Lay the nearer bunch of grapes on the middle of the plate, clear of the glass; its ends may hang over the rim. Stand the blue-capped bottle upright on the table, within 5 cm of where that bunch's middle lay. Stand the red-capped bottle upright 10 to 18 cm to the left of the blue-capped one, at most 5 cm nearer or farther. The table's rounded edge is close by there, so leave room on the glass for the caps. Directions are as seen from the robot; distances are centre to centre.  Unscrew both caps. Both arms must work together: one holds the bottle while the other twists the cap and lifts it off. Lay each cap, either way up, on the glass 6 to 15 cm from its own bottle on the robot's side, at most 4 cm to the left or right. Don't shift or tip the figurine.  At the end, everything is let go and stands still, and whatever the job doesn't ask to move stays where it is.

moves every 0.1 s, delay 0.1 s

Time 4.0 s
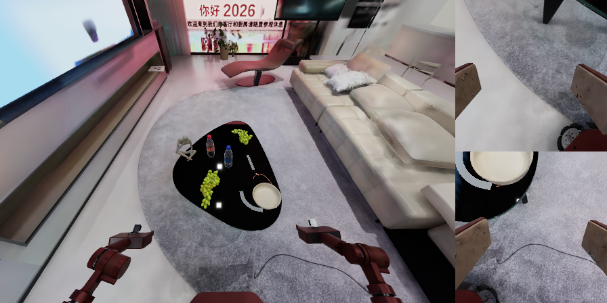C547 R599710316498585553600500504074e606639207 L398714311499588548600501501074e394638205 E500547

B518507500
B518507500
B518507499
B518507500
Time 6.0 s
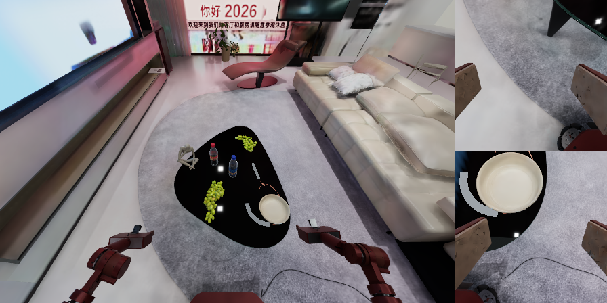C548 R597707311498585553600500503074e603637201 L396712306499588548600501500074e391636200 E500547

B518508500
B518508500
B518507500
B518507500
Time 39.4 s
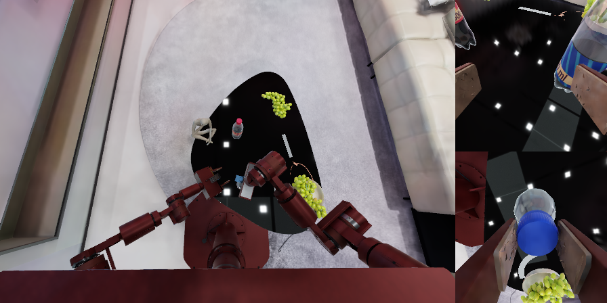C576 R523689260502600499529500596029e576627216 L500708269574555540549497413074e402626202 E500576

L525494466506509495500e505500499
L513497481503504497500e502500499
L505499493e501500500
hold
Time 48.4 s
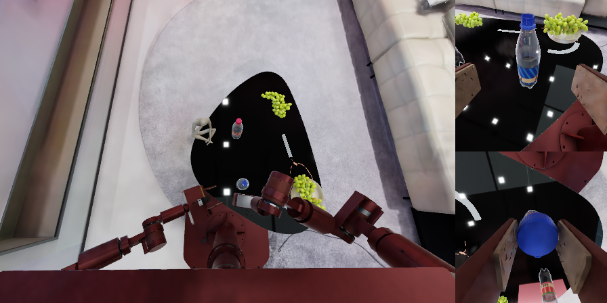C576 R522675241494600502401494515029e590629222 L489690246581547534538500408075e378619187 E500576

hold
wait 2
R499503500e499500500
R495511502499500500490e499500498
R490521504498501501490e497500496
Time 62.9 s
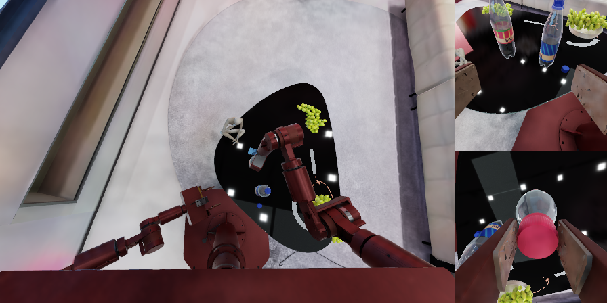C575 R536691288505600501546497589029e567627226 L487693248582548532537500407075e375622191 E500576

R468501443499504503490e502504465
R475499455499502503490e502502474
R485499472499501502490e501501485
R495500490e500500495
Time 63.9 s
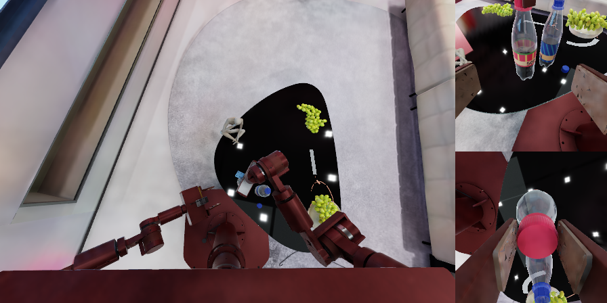C575 R522691264501600499550500586029e568628212 L487693248582548532537500407075e377622191 E500576

L520521512500499500500e525512515
L529525517e535514519
L534526519e541514524
L535523520e542511526
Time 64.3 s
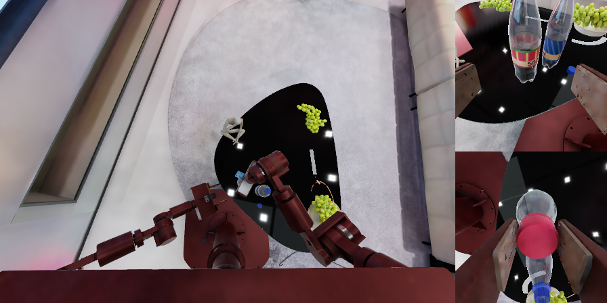C575 R522691264501600499550500586029e568628212 L497703253581548533538500407075e387626197 E500576

L533518519e539507525
L526511516e531504520
L516506510e519502512
L506502504e507500505
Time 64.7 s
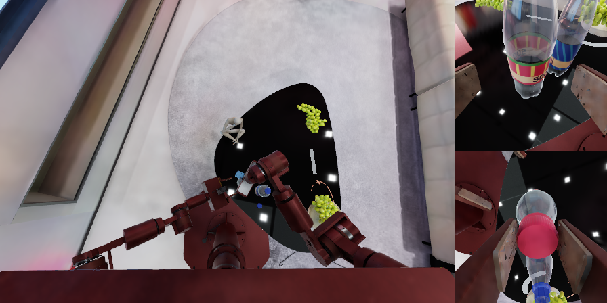C575 R522691264501600499550500586029e568628212 L509710260581548533537500407075e401629206 E500576

hold
hold
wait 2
R500504500 L505502501501500499500
R501509500 L510505502
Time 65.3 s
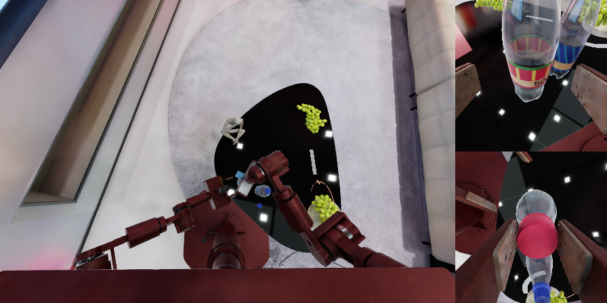C575 R522692265501600499550500586029e568628212 L510710261582547533537500407075e404629208 E500576

R501508500 L510504502
R500506500e507503507 L509504503
R499505500e508503508 L509505504
R500504501 L509504504
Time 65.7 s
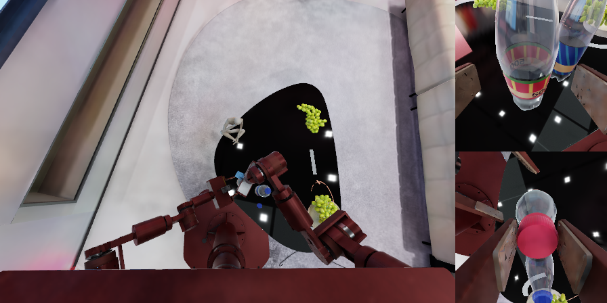C575 R522695265501600500551500586029e570629212 L514713262582547533537501407075e409629210 E500576

R501504501 L508503503
R500504500 L507503503
R500503500 L506503503
R500502500e506502507 L505501503
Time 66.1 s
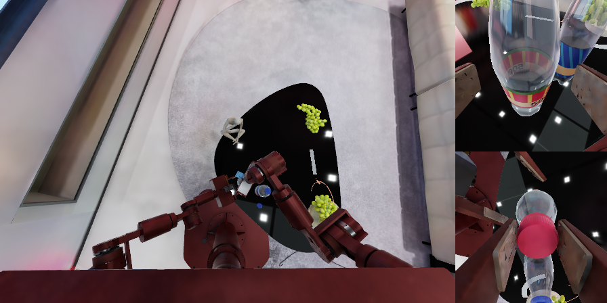C575 R522696265501600500551500586029e571629213 L517714263582547533537501407075e414629213 E500576

Re507502509 L505501502
L505502502
L504502502
L504502502
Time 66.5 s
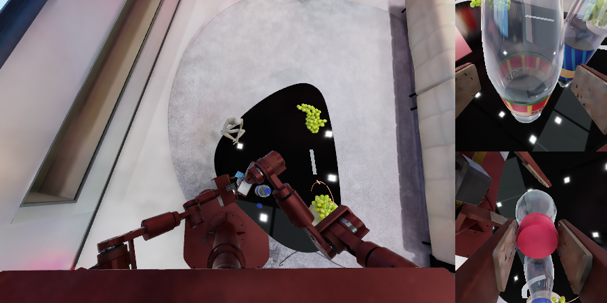C575 R522697265501600500551500586029e573630215 L519715264582547533537501407075e417628214 E500576

L504502502
L503501501
Re505501507 L503501501
Re506501508 L503501501
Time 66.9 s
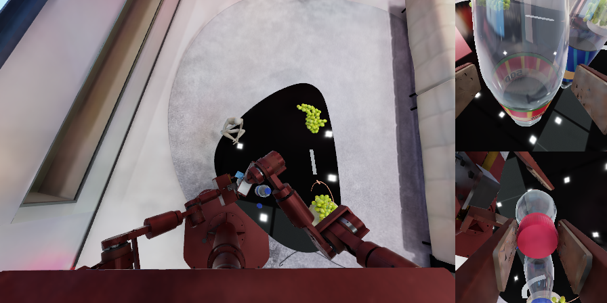C575 R522697265501600500551500586029e573630215 L521716264582547533537501407075e420628216 E500576

L503500502e501499507
L502501502e500500507
L501501502
L502500501
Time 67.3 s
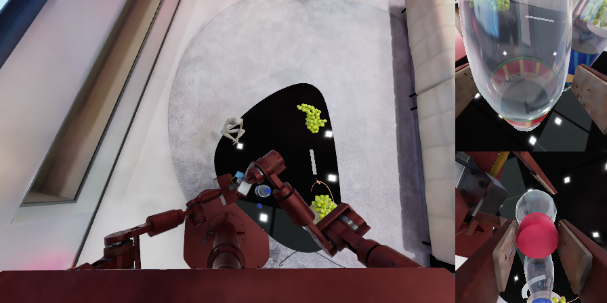C575 R522697265501600500551500586029e574630217 L522717265582547533537501407075e422627218 E500576

L502500501
Re505501507 L502501501
Re505501508 L502501501
L503500501
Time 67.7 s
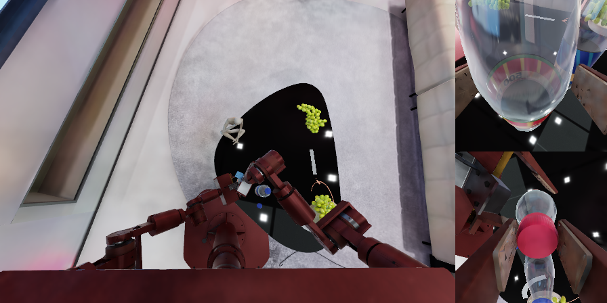C575 R522697265501600500551500586029e575630218 L522717265582547533537501407075e423627219 E500576

L502501501
L502501501
L502500501
L501500501500500500460
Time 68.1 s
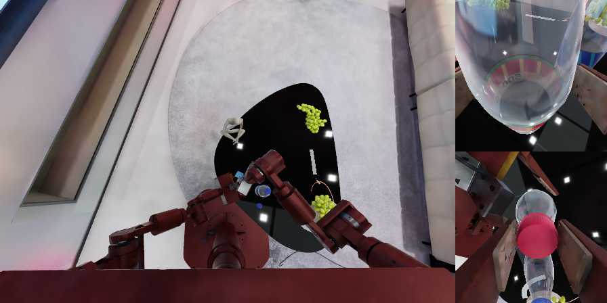C575 R522697265501600500551500586029e575630218 L523718265582547533537501407075e425626219 E500576

L500500500500500500460
L501499500500500500460
L500500500500500500460
L500500500500500500460
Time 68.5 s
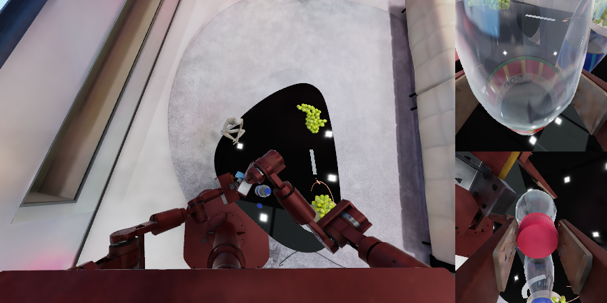C575 R522697265501600500551500586029e576631219 L523718266582547533537501407062e426626219 E500576

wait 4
R500500500500478500490
R500500500500456500490
R500499501500452500490
R500499501500452500490
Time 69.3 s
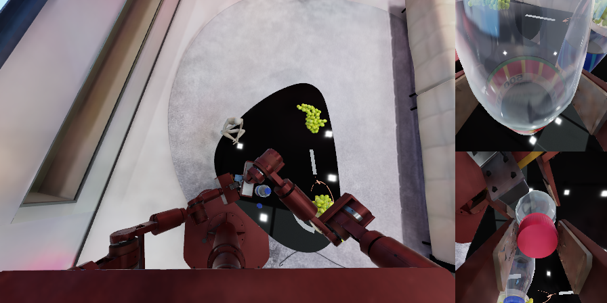C575 R522697265501600500510500599029e580631224 L523718266582547533537501407062e426626219 E500576

R501500501500452499490
R501499502501451499490
R501499501501465500490
R501499501500480500490
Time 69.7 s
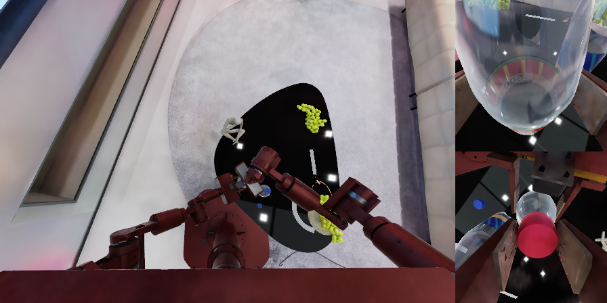C575 R522697265501600500442501582029e585630234 L523718266582547533537501407062e426626219 E500576

R500498501500482500490
R500497501500482500490e499500498
R500497500500482500490e497501495
R500497499500483500490
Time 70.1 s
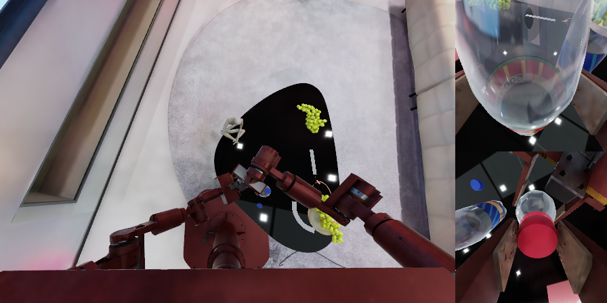C575 R522696265501600500421501561029e587630237 L523718266582547533537501407062e426626219 E500576

R500497500500483500490
R500496500500482500490
R500497500500490500490e498501496
Re496502492
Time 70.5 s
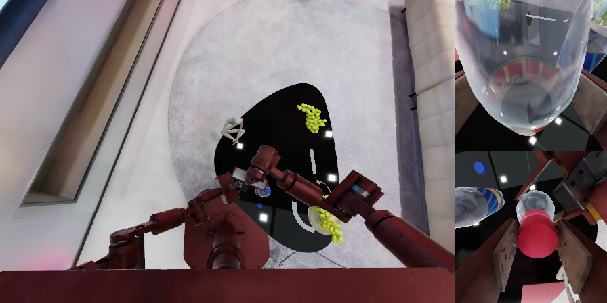C575 R522695265501600500408501540029e588629239 L523718266582547533537501407062e426626219 E500576

hold
hold
hold
R500493500
R500486500
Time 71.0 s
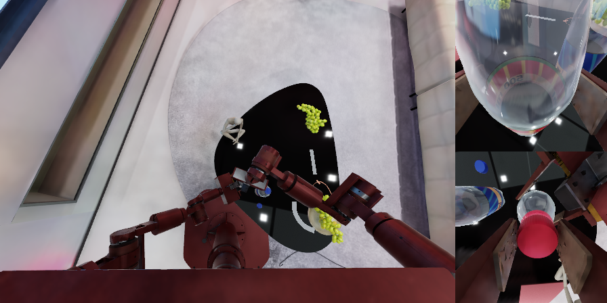C575 R523694265501600500408501539029e587630237 L523718266582547533537501407062e426626219 E500576

R497481485501500502490
R493478470501500504490e499506476
R492477465501500504490e497506472
R492477465501500504490
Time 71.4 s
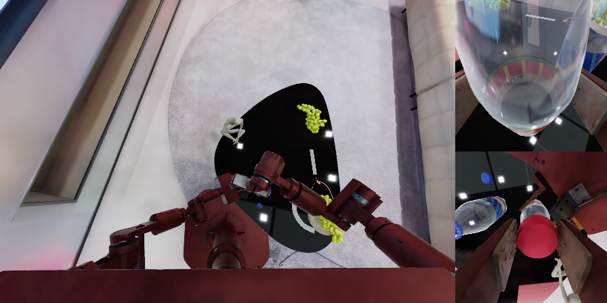C575 R521686257498600501408497538029e587631232 L523718266582547533537501407062e426626219 E500576

R495487480
R499497495
hold
hold
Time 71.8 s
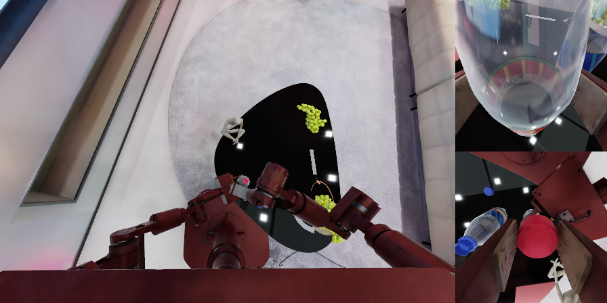C575 R518681250494600502408494538029e586632227 L523718266582547533537501407062e426626219 E500576

L500499500500500500514
L500500500500500500513
L500500500500501500507
hold
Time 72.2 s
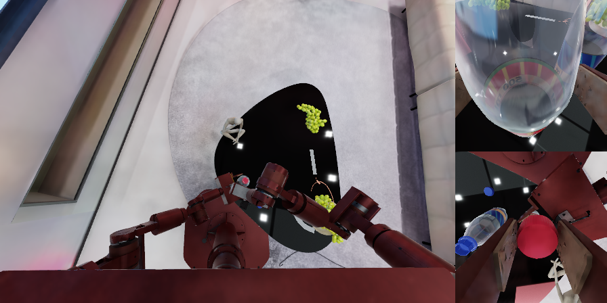C575 R518681250494600502408494538029e586632227 L524717265582547533537501407076e426626219 E500576

hold
hold
L482488493
L464475485
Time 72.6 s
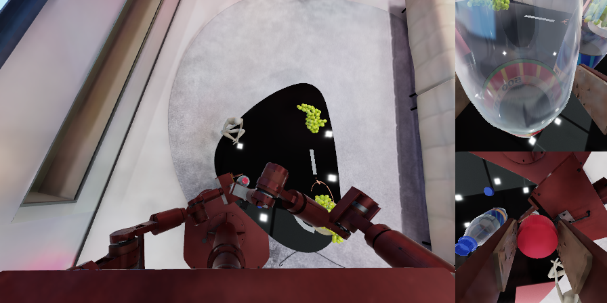C575 R518681250494600502408494538029e586632227 L523716265583546533536501407075e422627218 E500576

L457473482
L456474481
L459471482
L456475481
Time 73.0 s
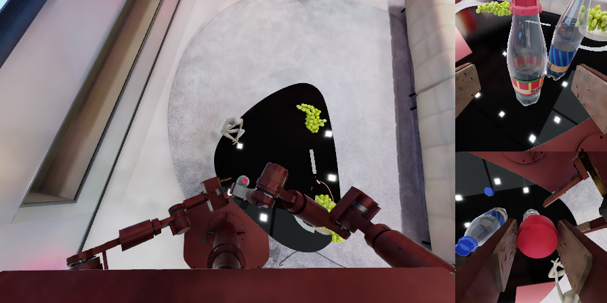C575 R518681250494600502408494538029e586632227 L506704259582546533537501407075e395628204 E500576

L456475481
L458473482
L475485489
L493497497
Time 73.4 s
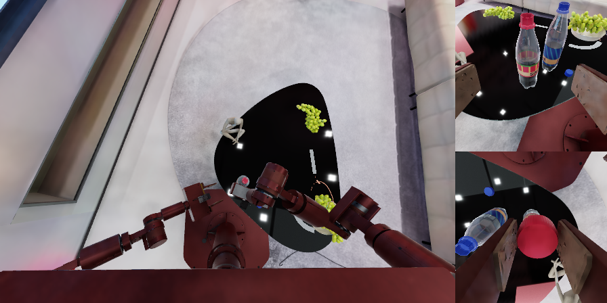C575 R518681250494600502408494538029e586632227 L488693252582547533537501407075e377623194 E500576

hold
hold
R498503501e499500499
R494512502e498500498
R490523503499501501490e497500496
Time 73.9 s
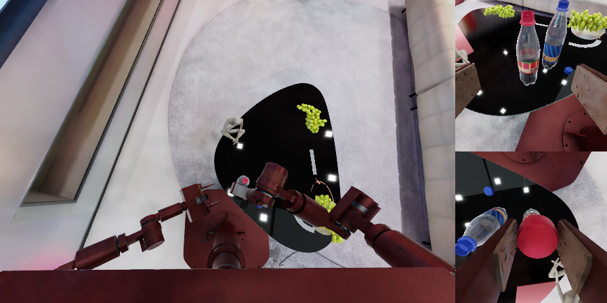C575 R518682250495600502408494539029e586632227 L487693251582547533537501407075e375622193 E500576

R489534504e497501493
R489544503499501501490e496501491
R491553501498501501490e495501490
R494557500e495501490
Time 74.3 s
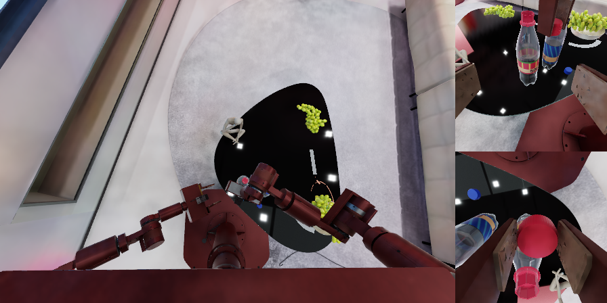C575 R514699252493600500409494541029e585632224 L487693251582547533537501407075e375622193 E500576

R500561497e495500489
R506561493e495500488
R511558489501500500490e495500489
R513552488502499500490e496500490
